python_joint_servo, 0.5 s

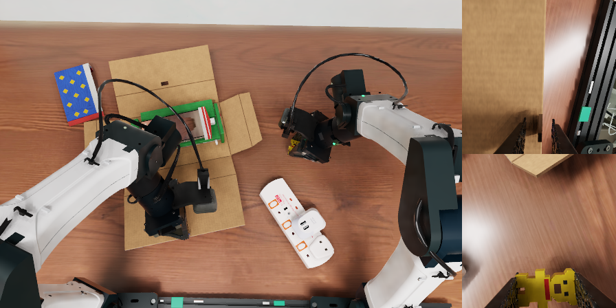R joints 5 110 66 -34 -30 -65, 361 -142 49, 12 49 -86, 97 -26 -1, 39. L joints -24 89 55 -70 29 54, 150 103 108, -39 -35 -85, -86 -18 47, 19. Camera 43 1 750, 39 1 -92, 2 -100 -1
right.servo_j([0.095, 1.923, 1.149, -0.602, -0.516, -1.131])
right.gripper.move(0.039)
left.servo_j([-0.420, 1.555, 0.951, -1.221, 0.501, 0.949])
left.gripper.move(0.019)

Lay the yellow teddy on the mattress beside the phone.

right.servo_j([0.274, 1.914, 1.392, -0.755, -0.363, -0.755])
right.gripper.move(0.024)
left.servo_j([-0.233, 1.576, 1.102, -1.359, 0.416, 0.985])
left.gripper.move(0.083)
